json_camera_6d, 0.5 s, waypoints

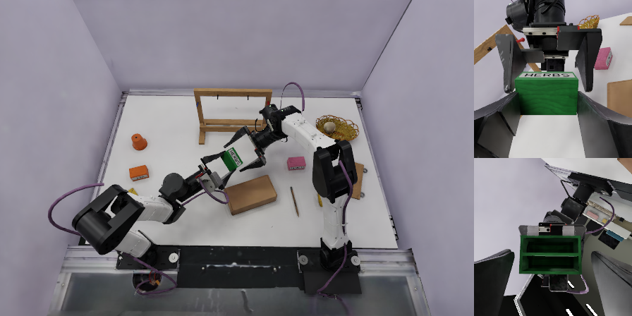R -3 -4 905, -82 50 27, 54 84 7, 88. L -31 13 883, 84 -53 12, 53 85 8, 64. Camera 974, 1 -50 -87
{"right": {"position": [-0.003, -0.004, 0.905], "rotation": [0.192, -0.204, 0.960, 0.540, 0.839, 0.070], "gripper": 0.088}, "left": {"position": [-0.031, 0.013, 0.883], "rotation": [0.142, 0.001, -0.990, 0.526, 0.847, 0.077], "gripper": 0.064}}

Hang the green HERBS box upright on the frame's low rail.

{"right": {"position": [-0.003, -0.006, 0.902], "rotation": [0.189, -0.212, 0.959, 0.538, 0.839, 0.080], "gripper": 0.085}, "left": {"position": [-0.031, 0.013, 0.883], "rotation": [0.142, 0.001, -0.990, 0.526, 0.847, 0.077], "gripper": 0.050}}
